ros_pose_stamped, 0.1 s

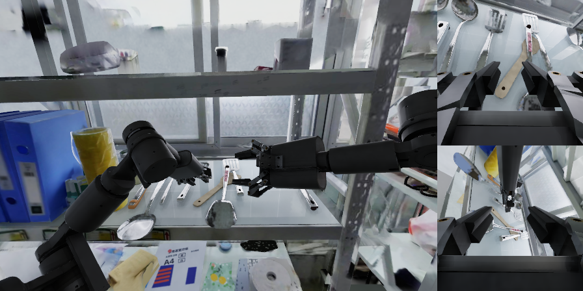R 548 -37 187, 62 69 -36, 61 -13 78, 56. L 681 86 81, 71 -20 -68, -5 -97 24, 36. Base. Camera 106 1 403, 95 3 -32, 2 -100 -2
right_pose: {position: {x: 0.5481, y: -0.0367, z: 0.1868}, orientation: {x: 0.501, y: 0.657, z: 0.562, w: 0.046}}
right_gripper: {position: 0.0560}
left_pose: {position: {x: 0.6806, y: 0.0858, z: 0.0814}, orientation: {x: 0.915, y: 0.023, z: 0.384, w: 0.122}}
left_gripper: {position: 0.0360}
base: {forward: 0.0000, left: 0.0000, turn_left: 0.000}

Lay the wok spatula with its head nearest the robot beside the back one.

right_pose: {position: {x: 0.5481, y: -0.0367, z: 0.1867}, orientation: {x: 0.501, y: 0.657, z: 0.562, w: 0.046}}
right_gripper: {position: 0.0586}
left_pose: {position: {x: 0.6805, y: 0.0859, z: 0.0813}, orientation: {x: 0.915, y: 0.023, z: 0.383, w: 0.121}}
left_gripper: {position: 0.0372}
base: {forward: 0.0007, left: -0.0099, turn_left: -0.009}
